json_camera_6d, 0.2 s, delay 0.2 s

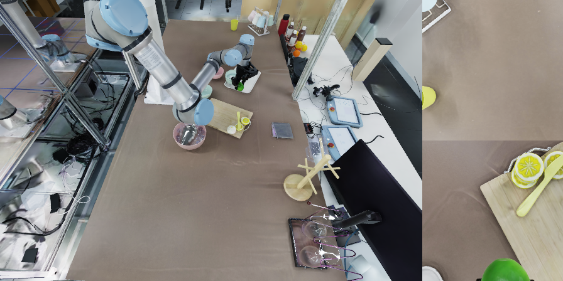R 185 -355 1256, -1 57 82, -83 46 -33, 51. L 158 -1168 1703, 10 54 84, -25 83 -50, 88. Camera 1009, 1 -57 -82
{"right": {"position": [0.185, -0.355, 1.256], "rotation": [0.564, 0.682, -0.466, -0.826, 0.457, -0.331], "gripper": 0.051}, "left": {"position": [0.158, -1.168, 1.703], "rotation": [0.963, 0.156, -0.221, -0.250, 0.827, -0.503], "gripper": 0.088}}

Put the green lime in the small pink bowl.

{"right": {"position": [0.172, -0.399, 1.244], "rotation": [0.565, 0.682, -0.465, -0.825, 0.458, -0.331], "gripper": 0.011}, "left": {"position": [0.158, -1.168, 1.703], "rotation": [0.963, 0.156, -0.221, -0.250, 0.827, -0.503], "gripper": 0.088}}
